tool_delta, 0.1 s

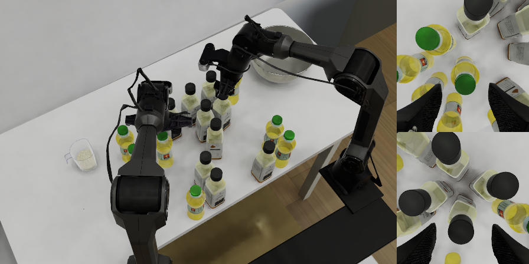R 71 957 726, -23 97 9, 34 -1 94, 57. L -94 966 586, 1 98 20, 100 0 -3, 58. Camera 1150, 0 86 52, 100 0 0

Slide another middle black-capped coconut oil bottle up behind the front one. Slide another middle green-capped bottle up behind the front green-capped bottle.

R492498522503496492501 L496501526500501500501
